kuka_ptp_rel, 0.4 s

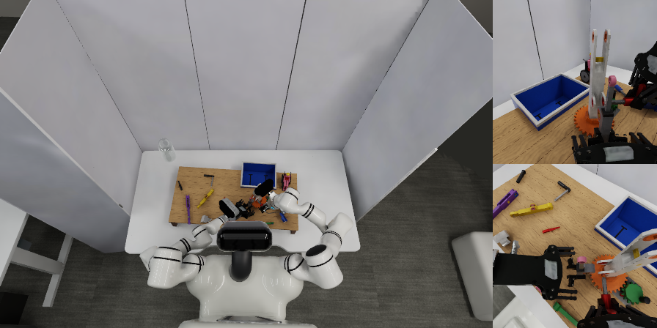R joints 35 98 -117 -104 -136 -85 197, 340 -102 179, 25 22 -94, 66 -75 0, 14. L joints -11 -112 138 84 169 13 -190, 356 -30 143, 58 -64 -50, -74 -68 0, 14. Camera -162 13 1510, 48 -2 -87, -1 -100 2

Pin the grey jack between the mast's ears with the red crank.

R: GRIP(0.0)
L: PTP_REL {A1 -0.91, A2 -0.46, A3 -0.28, A4 -0.81, A5 -0.22, A6 0.07, A7 -0.12}
L: GRIP(0.0)
